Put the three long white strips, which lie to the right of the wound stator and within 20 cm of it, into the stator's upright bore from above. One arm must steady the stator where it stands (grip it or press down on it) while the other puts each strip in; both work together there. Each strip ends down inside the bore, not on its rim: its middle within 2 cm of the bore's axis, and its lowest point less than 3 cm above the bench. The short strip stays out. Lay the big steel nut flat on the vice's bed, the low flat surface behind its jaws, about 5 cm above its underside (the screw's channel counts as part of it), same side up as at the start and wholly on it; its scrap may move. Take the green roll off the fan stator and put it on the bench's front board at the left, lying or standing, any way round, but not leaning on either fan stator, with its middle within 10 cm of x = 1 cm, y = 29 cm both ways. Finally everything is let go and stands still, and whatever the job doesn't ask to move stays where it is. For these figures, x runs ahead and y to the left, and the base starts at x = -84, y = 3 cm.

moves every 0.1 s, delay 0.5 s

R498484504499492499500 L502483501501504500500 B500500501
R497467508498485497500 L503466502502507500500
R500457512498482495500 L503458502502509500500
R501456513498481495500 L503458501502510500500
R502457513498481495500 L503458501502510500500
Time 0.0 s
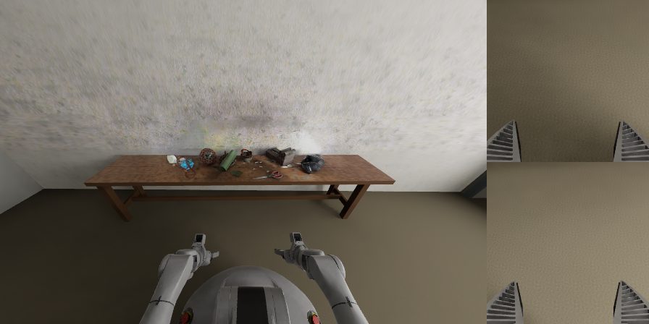C533 R564714346498587550600502501119e558608228 L451717342500589547600499502119e443608228 E500533

R503456514498482495500 L503458501502509500500
R502456514498482496500 L504458501502509499500
R502455515498481496500 L505458500503510499500
R503455515498481495500 L501458500503510500500
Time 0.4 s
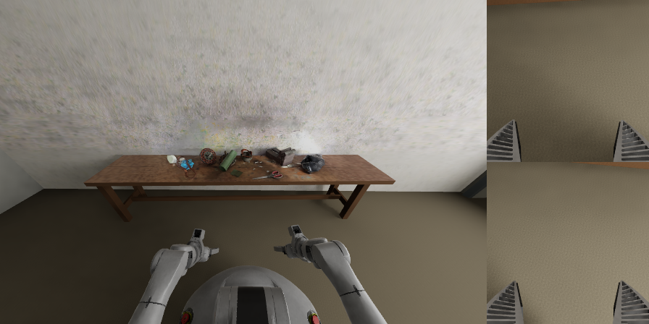C533 R561703348491589545598500521119e568609232 L452704343505587549600499493119e437607225 E500533

R507455516498482493500 L501458500502509500500
R512451518498482492500e568442564 L501457500502509501500
R516444522499480491500e557437563 L502456501503509500500
R522441533502482492500 L501464501504507500500
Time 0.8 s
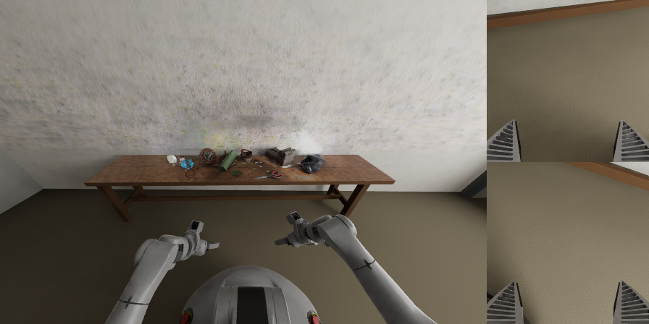C533 R559686351483591538589497546119e587606243 L455687344512586550598498480119e428604225 E500533

R509461524502490497500 L500475499500503501500
R506462522502490497500 L502472497499502501500e446457523
R499462513499485497500 L497460498499503503500e442449528
R500449522500483496500 L496448498500504503500e446445529
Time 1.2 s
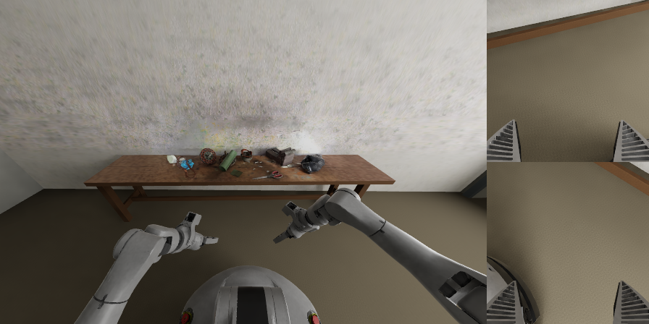C533 R553676350476593528575499566119e608595259 L456673344519584551595498469119e419600226 E500533

R501445526501483496500e509449534 L496439498501505503500e451444527
R499445525501482497500e506451530 L497435496501506503500e458445524
R500442528502482497500 L499434496502506502500e466449521
R498445524501482497500 L499437497502506502500e472451518
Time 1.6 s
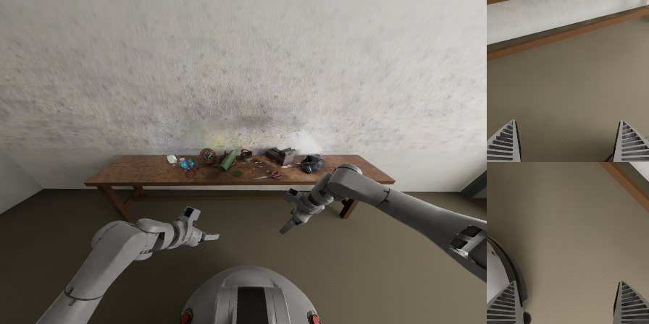C533 R558661355478595522561495579119e618578274 L459662343524582552593497462119e408593227 E500533

R495448521500482497500 L499446498502505502500e477451514
R494450519499482497500 L499454500502504502500
R494451517499481497500 L501458498502504502500
R495452516499481497500e489456521 L501457499502504502500
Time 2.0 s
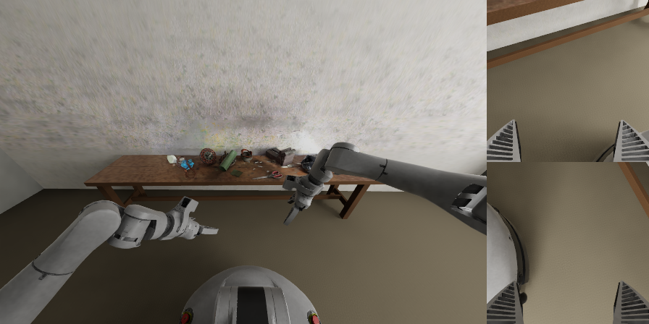C533 R557643359479597511535497594119e622559287 L460645342527582550590497457119e394577234 E500533

R497469511500489498500e494466512 L500475500e493466500
R498477514503496500500 L498492502e496481497
R498493504 L499502499
hold
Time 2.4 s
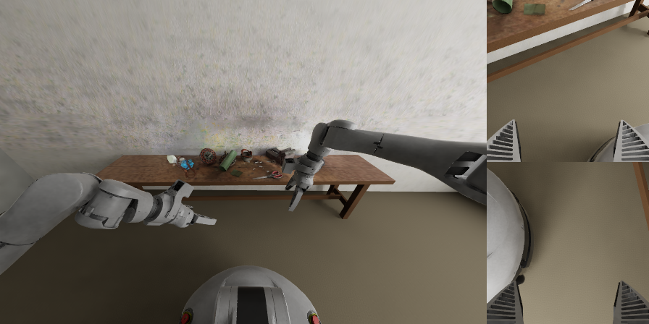C533 R557625364481598503510499599119e619546296 L461624340530582550587498451119e385560239 E500533

hold
hold
B505500500
B510500500
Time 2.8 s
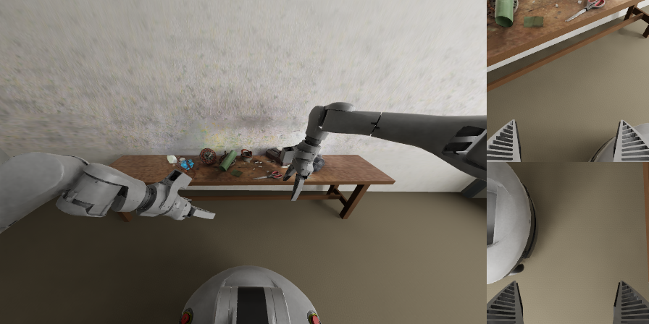C533 R556616368483599500497499600119e617537301 L461615340530581550586500449119e383549241 E500533

B515499500
B519499501
B521499501
B522499500
B522499500
B522499500
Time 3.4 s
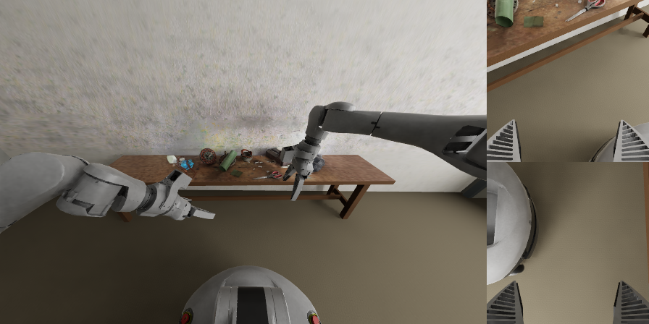C533 R556615368483599500496499600119e617536301 L461615340530581550586500449119e383549241 E500533

B522499501
B522498501
B522498500
B522498500
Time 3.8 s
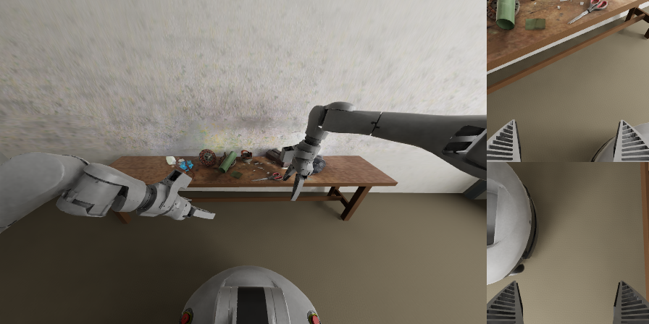C533 R552616372483599500497499600119e613537305 L457616345530581550586500448119e378549246 E500533

B522498501
B522498501
B522498500
B522498500
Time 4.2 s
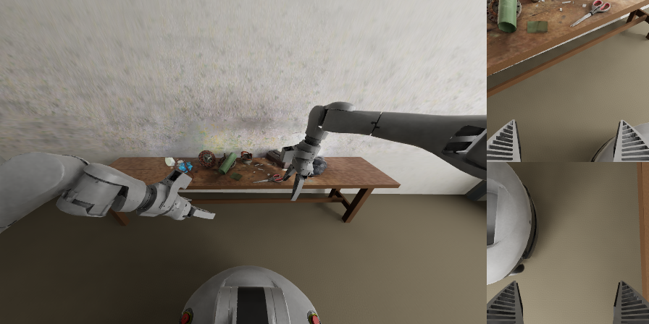C533 R552615368483599501499499600119e611536300 L456615343531581549585500447119e376549245 E500533

B522498500
B522498500
B522498501
B522498501
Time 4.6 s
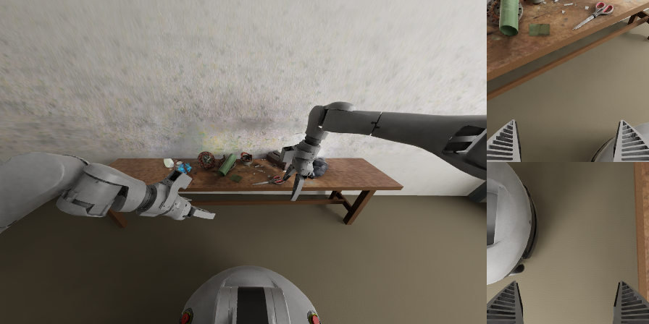C533 R554616369483599500498499600119e614537301 L458616343531581550585500448119e378549245 E500533

B523498500
B523498500
B523498501
B522498501
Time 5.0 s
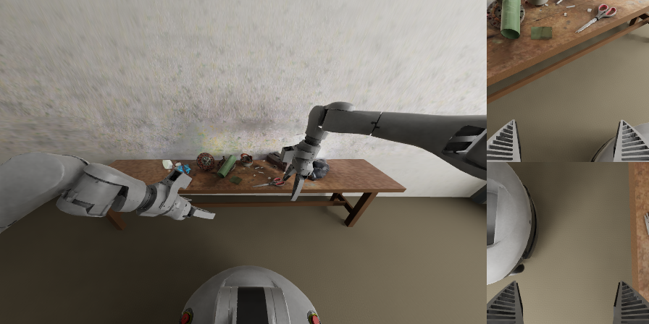C533 R551616368483599500498499600119e611537300 L455616342531581550585500448119e376549244 E500533

B522498501
B522498501
B522498500
B522498500
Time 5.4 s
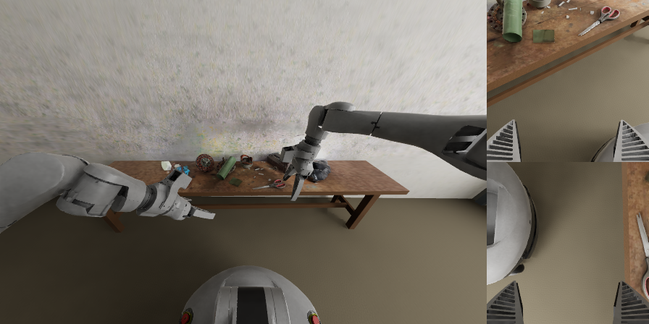C533 R552620369483599500497499600119e612541301 L457620342530581550585500448119e378554244 E500533

B522497501
B522497501
B522497501
B523498501
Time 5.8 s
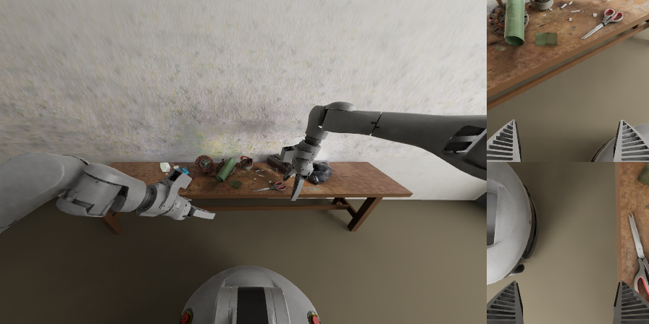C533 R552618367483599500498499600119e612539299 L457618341530581550585500448119e377551242 E500533

B523498501
B523498501
B523498501
B522498500
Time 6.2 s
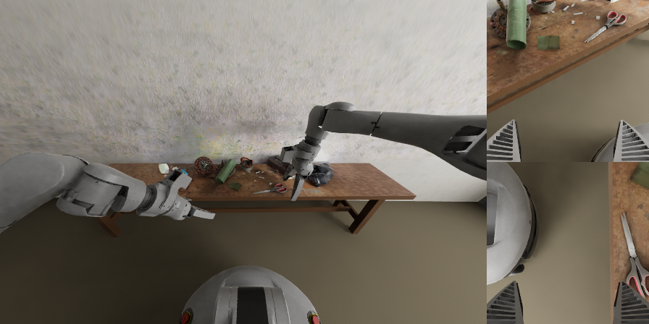C533 R552616368483599500498499600119e612537300 L456616342531581550585500448119e376549244 E500533

B522498500
B522498501
B522498501
B522498501
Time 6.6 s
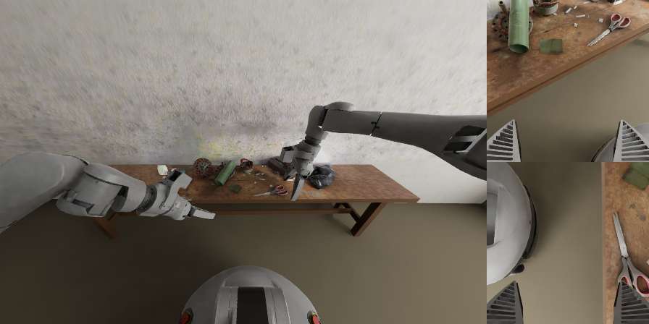C533 R553615366483599500497499600119e614536299 L458615339530581550586500448119e379549240 E500533

B522498501
B522498500
B522498501
B522498501
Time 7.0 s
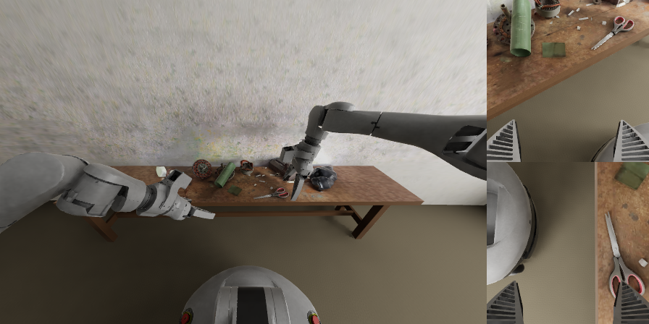C533 R554618365483599501498499600119e613539297 L458618339531581549585500447119e378551241 E500533

B522498501
B522498501
B522498501
B522497500
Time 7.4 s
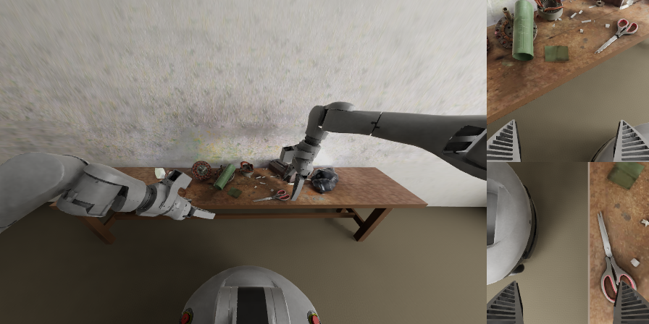C533 R556615368483599500498499600119e615537300 L460615342531581550585500448119e380549244 E500533

B523497500
B523497501
B523498501
B523498501
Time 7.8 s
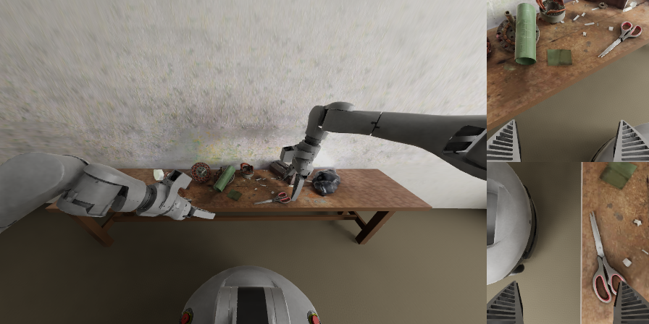C533 R552612369483599500497499600119e612533301 L457612342530581550585500448119e378546244 E500533

B522498501
B522498501
B522498501
B522498501
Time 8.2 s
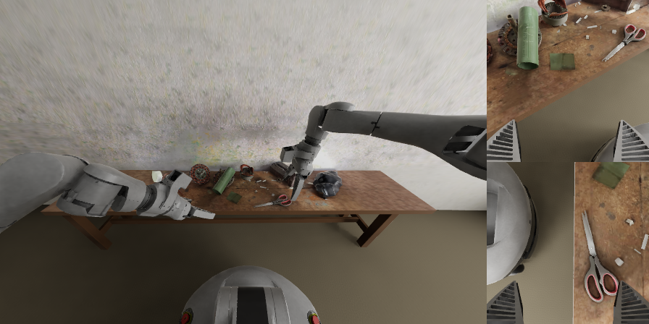C533 R553617367483599501498499600119e613538299 L458617341531581549585500447119e377550243 E500533

B522498500
B522498500
B522498501
B522498501
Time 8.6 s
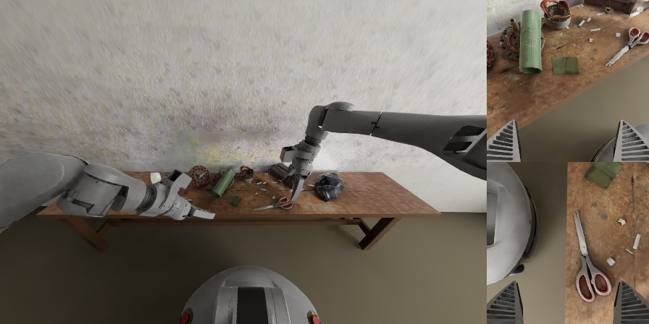C533 R551615368483599500498499600119e611536300 L456615342531581550585500448119e376549244 E500533

B522498501
B522498501
B522498501
B522498501
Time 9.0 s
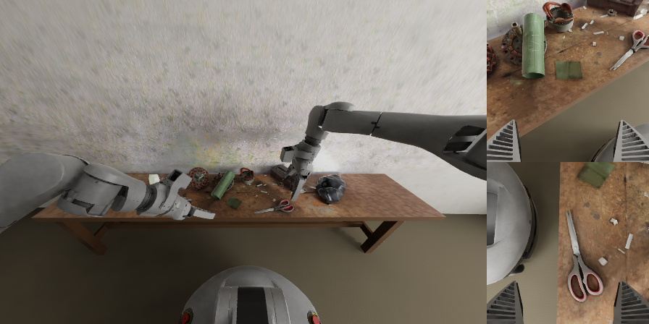C533 R553616369483599500498499600119e613538302 L458616343530581550585500448119e378550245 E500533

B523498500
B523497500
B523497501
B522497501
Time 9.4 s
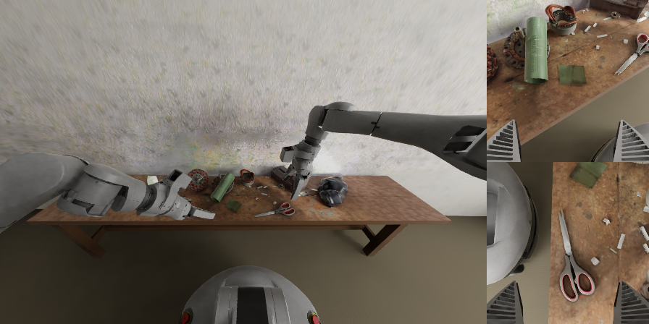C532 R554610367483599500497499600119e614531300 L459610340530581550586500448119e380543242 E500533

B522498501
B522498501
B522498500
B522498500
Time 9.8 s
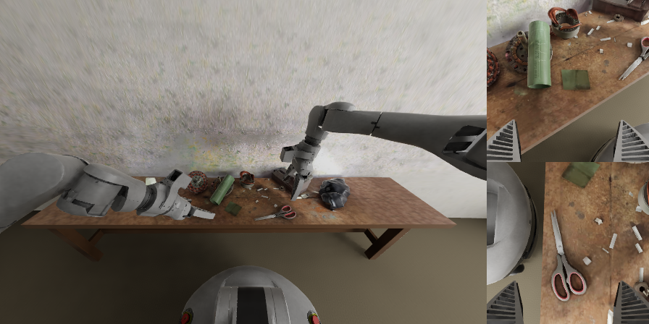C533 R553615367483599500497499600119e613536299 L458615340530581550585500448119e378549242 E500533

B522498501
B522498501
B522498501
B522498501
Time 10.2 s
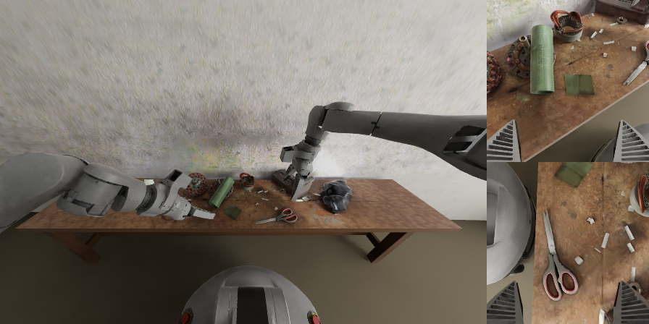C533 R551615368483599501499499600119e611536300 L456615343531581549585500447119e375549245 E500533

B523498501
B523498501
B523498501
B522498500
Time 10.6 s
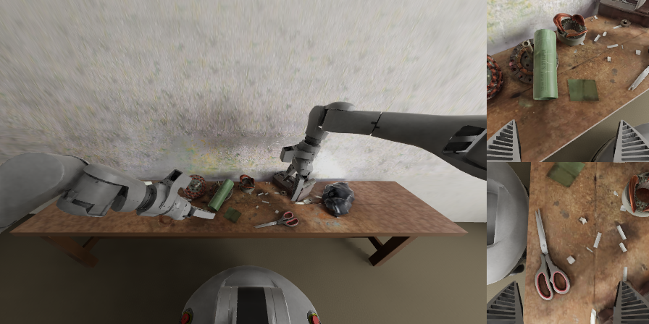C533 R553617368483599501500499600119e612538299 L457617344531581549584500446119e376551247 E500533

B522498500
B522498501
B522498501
B522498501
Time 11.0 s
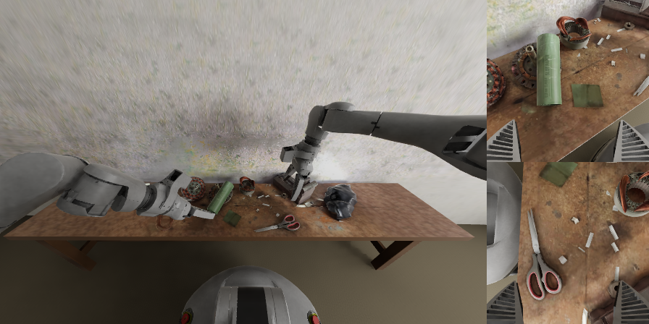C533 R553617367483599500498499600119e613538299 L458617340530581550585500448119e378551242 E500533

B522497500
B522497501
B522497501
B522498501
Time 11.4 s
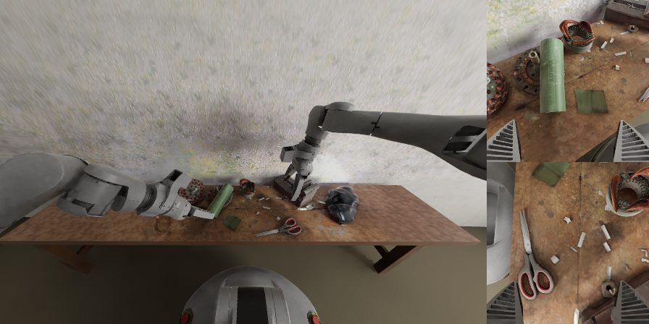C533 R552615369483599500498499600119e613536301 L457615343530581550585500448119e378549244 E500533

B522498501
B523498500
B523498500
B523498501
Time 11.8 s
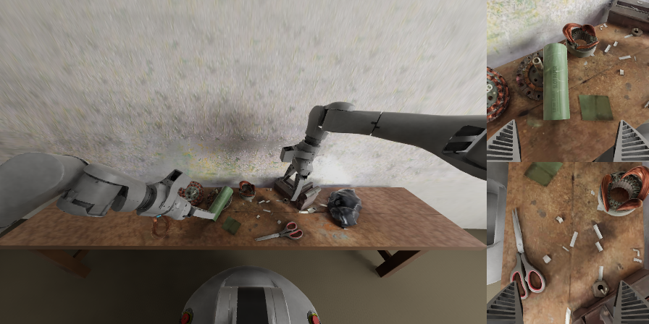C533 R553617369483599500498499600119e613538301 L458617343531581550585500448119e378551245 E500533

B522498501
B522498501
B522498501
B522498501
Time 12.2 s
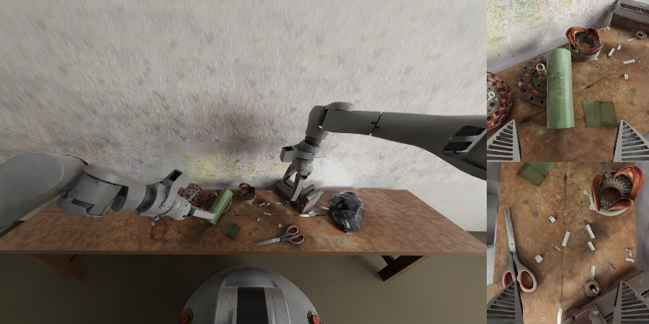C533 R553615367483599500498499600119e613536300 L458615341530581550585500448119e378549243 E500533

B522498501
B522498501
B522498500
B522498500
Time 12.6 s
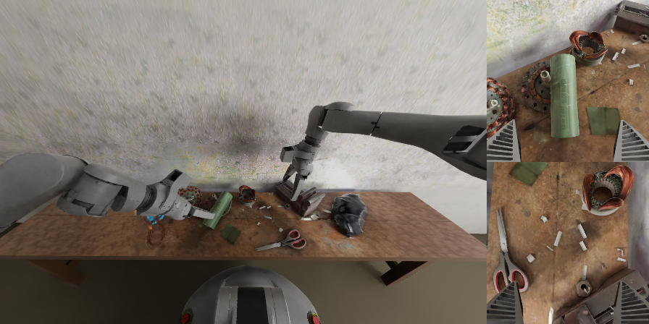C533 R556615370483599500497499600119e617537302 L461615343530581550586500449119e382549244 E500533

B522498501
B517498501
B513498500
B508498500
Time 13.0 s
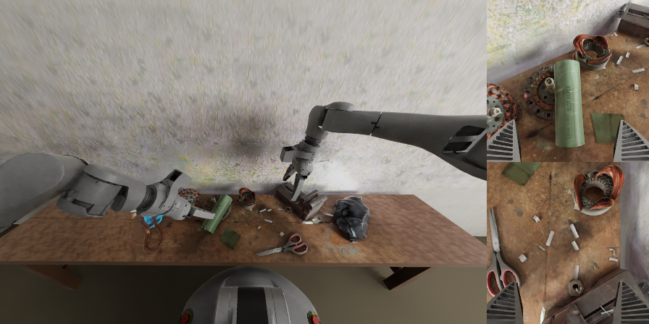C533 R554617368483599501499499600119e614538300 L459617343531581549585500447119e378551245 E500533

hold
hold
hold
hold
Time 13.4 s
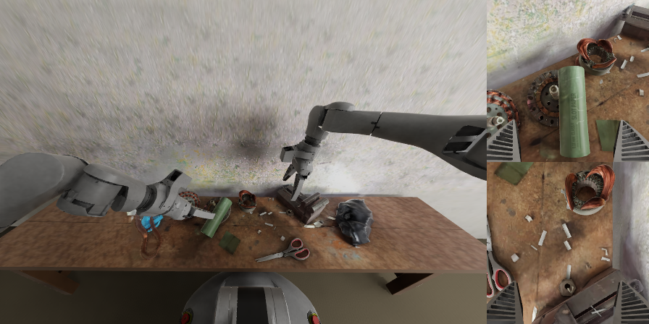C533 R553618368483599500498499600119e613539300 L458618342531581550585500448119e378552243 E500533

hold
R502506499501497498460 L501503500500500500464
R503512498502494495460 L502505501500499500464
R503515497502492494460 L504508500500499499482
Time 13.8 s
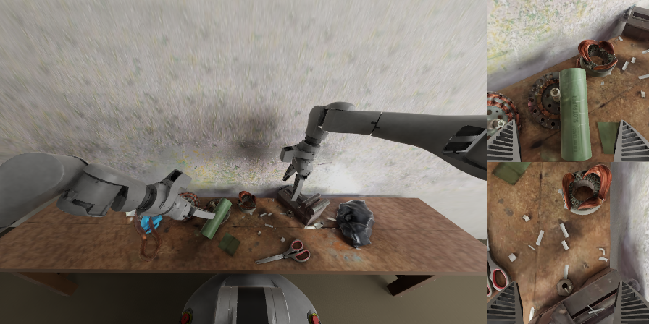C533 R556613371483599500498499600119e616534303 L461613345531581550585500448119e381546246 E500533

R502514498502492494471e498488503 L503508500500500500505e499491497
R502513498502492494480e498484503 L504508499e498487498
R501506503504492494500 L502508499
R501508502504492494500 L502508500500499500500
R502512499502492494500 L503508500
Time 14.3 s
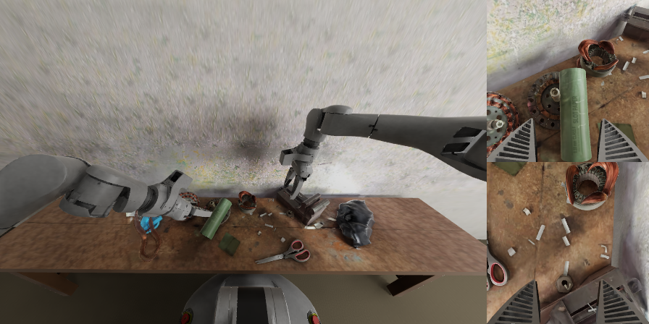C533 R557616370487599501493498600071e616534303 L461614345530581550586500448080e381546247 E500533

R502513498502492494500e496487504 L503508501e500496502
R502513498502491494500e495483505 L503508501e500495503
R500507503504491494500 L503510499
R499507502503492495500 L503509499
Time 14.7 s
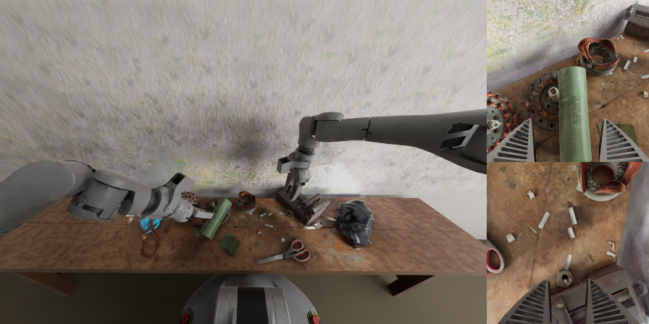C533 R559621369495600502483497599045e615531304 L462616346530581550586500448082e381544246 E500533

R501512499502492494500 L503508500499499500500
R502513499503491493500e491488507 L503508501
R501514498503490492500e489485508 L503508502
R499504503503492495500 L501505502e501509502
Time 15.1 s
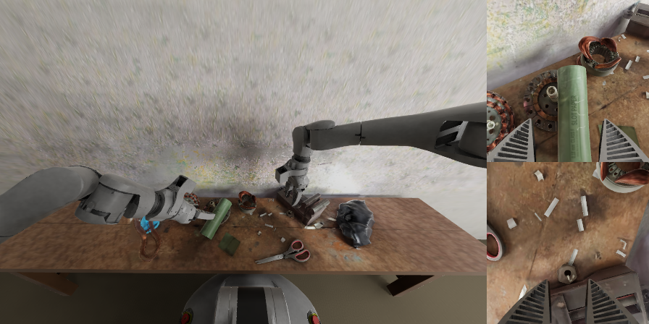C533 R561628368504600505471497596045e614527306 L463619346530581551586500449082e381543247 E500533

R499506503502495497500 L501505502e501511501
R502512501501497498500 L502506502
R502515499500497498500 L502507502500499500500
R503515498e495497503 L502506502
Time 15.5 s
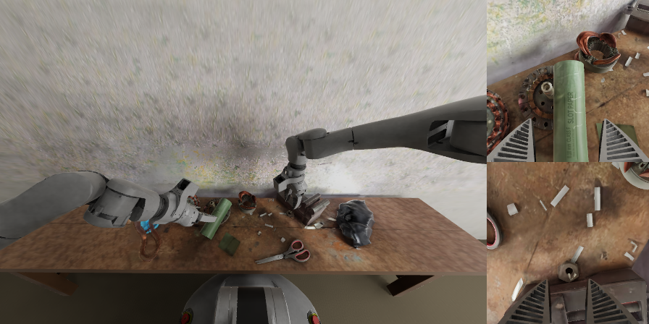C533 R562634366513599508460498592045e611526308 L465623346530581550586500450082e381543249 E500533

R502514499e495496503 L501505503
R500509503 L501505502
R500509503 L501505502e502510502
R501511500 L501505502e502510502
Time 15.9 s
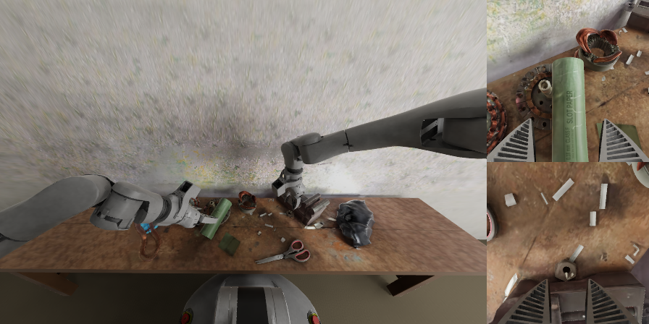C533 R563637367517598512454497589045e609524309 L466626346529582550586500450082e381546249 E500533

R502511499 L500504502
R502510499 L500504501500499500500
R501508499 L500504500
R501507499 L501502501
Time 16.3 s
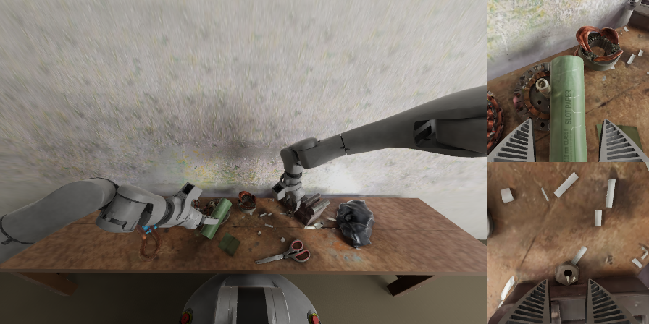C533 R563641368517598512453498588045e608524310 L467628346529581550587500450082e382547250 E500533

R501507500 L501502502
R502508500 L500503502
R501507500 L500503502
R501507500 L501503500
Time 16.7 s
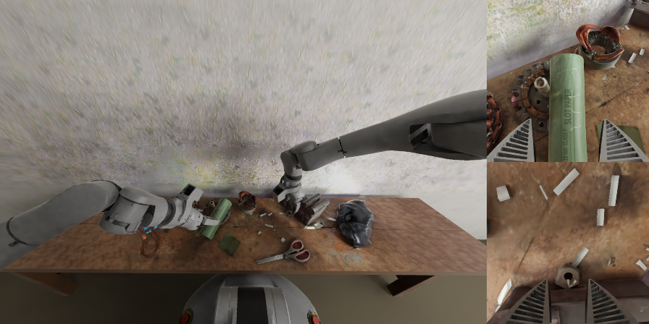C533 R564644368517598511453498588045e608525311 L467629347529581550587500451082e382549251 E500533

R501506500 L500502501
R501506499 L501502501
R501505499 L501502500
R501505500 L500501501
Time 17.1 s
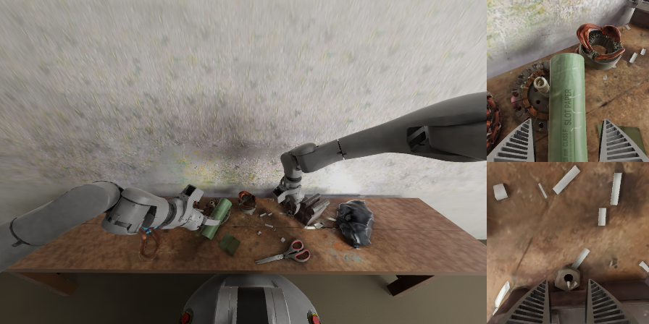C533 R564646368517598511453498588045e607526311 L467630347529581550587500451082e382549251 E500533

R501505500 L500501502
R500505500 L500502501500499500500
R500505500 L500502501
R500504500
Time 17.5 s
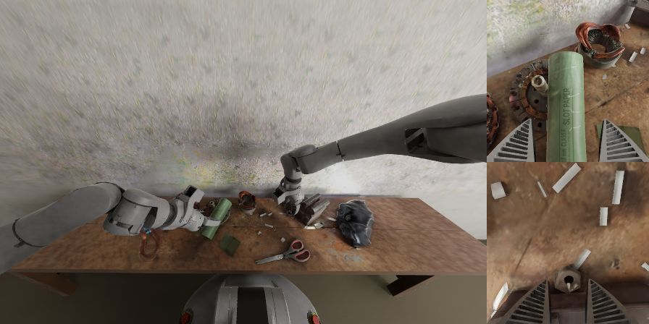C533 R565648368517598511453498588045e607527311 L467631347529581550587500451082e382550251 E500533

R501504500 L501501500
R501505500 L501502500
R501505499 L501502501
R501505499
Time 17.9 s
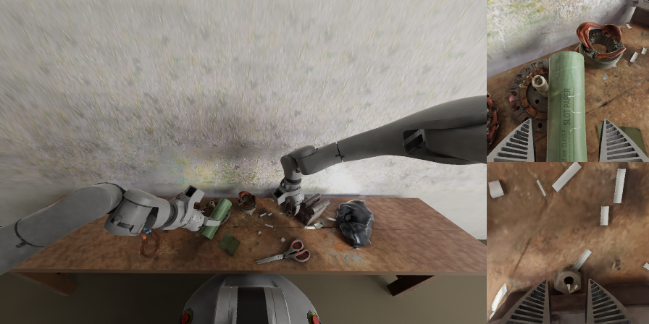C533 R565649368517598511453498588045e607528311 L467631347529581550587500451082e382550251 E500533

R501505500 L499501501
R500504500
R500503499
R500502499
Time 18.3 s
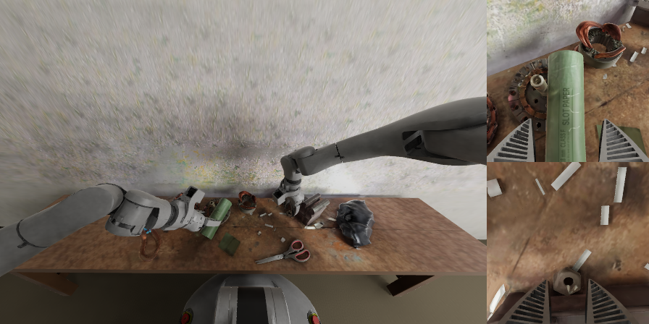C533 R565650368517598511453498588045e607528311 L468632347529582550587499451082e382550252 E500533

hold
hold
hold
hold
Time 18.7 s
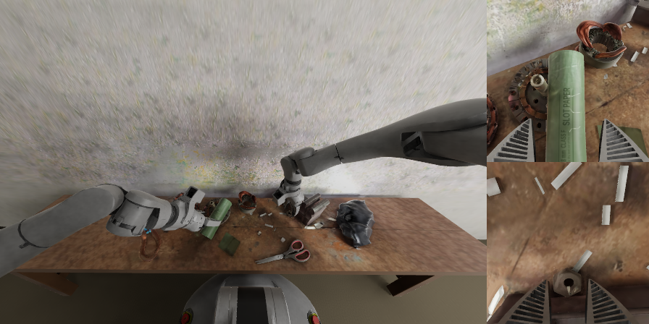C533 R565651368517598511453498588045e607529311 L468632347528581550587500451082e383550252 E500533

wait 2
R500502500 L502505504
R501503500500499500500 L503509507
R501504500 L504508508
R501503501 L504506508
R501503501500499500500 L504506507
R501503501 L503506507
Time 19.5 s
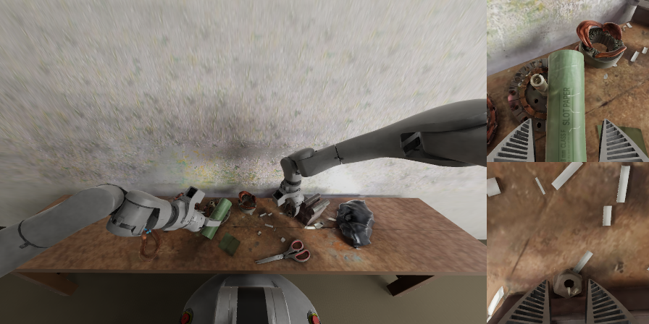C533 R565651368517598511453498588045e607529311 L468633347528582550587500451082e383551252 E500533

R500503500 L503506507
R500502501 L503505505
R501502501500499499500 L503504505
L502505504
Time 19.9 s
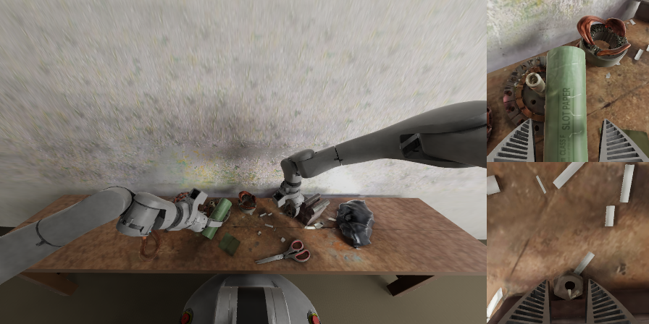C533 R565652368517598512452498588045e607530311 L469636349528582550587500451082e383553255 E500533

R500501500 L502504503
R500501500 L502503502
R500502500 L502503502
L501504502
